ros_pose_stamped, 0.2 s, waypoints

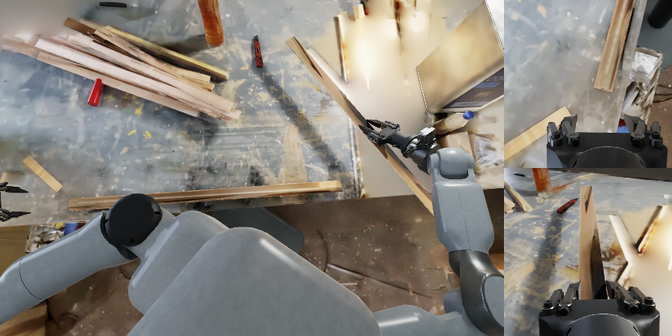R 665 -114 128, 30 75 -59, 92 -38 -1, 40. L -216 674 161, 17 -13 -98, -60 -80 0, 72. Camera 111 12 972, 21 14 -97, 56 -83 0
right_pose: {position: {x: 0.6647, y: -0.1137, z: 0.1277}, orientation: {x: -0.741, y: -0.493, z: -0.375, w: 0.258}}
right_gripper: {position: 0.0399}
left_pose: {position: {x: -0.2164, y: 0.6741, z: 0.1608}, orientation: {x: 0.944, y: -0.313, z: 0.099, w: 0.034}}
left_gripper: {position: 0.0717}

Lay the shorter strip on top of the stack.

right_pose: {position: {x: 0.6452, y: -0.0846, z: 0.1477}, orientation: {x: -0.719, y: -0.523, z: -0.370, w: 0.269}}
right_gripper: {position: 0.0000}
left_pose: {position: {x: -0.2163, y: 0.6741, z: 0.1608}, orientation: {x: 0.943, y: -0.318, z: 0.094, w: 0.031}}
left_gripper: {position: 0.0722}
